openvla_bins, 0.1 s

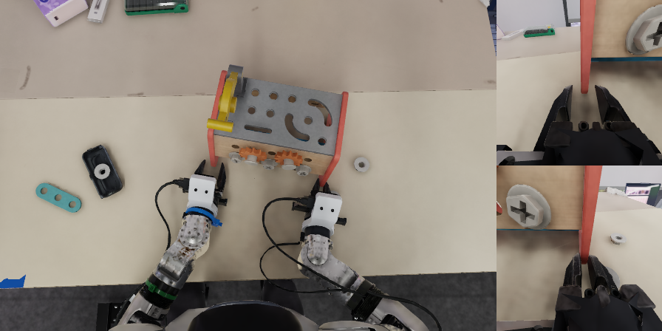R 153 39 845, 17 -81 56, 98 18 -4, 10. L -75 2 853, 16 -83 54, 98 17 -2, 34. Camera 847, 1 -26 -97

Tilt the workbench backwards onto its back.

128 128 128 128 128 128 0 128 128 128 128 128 128 105
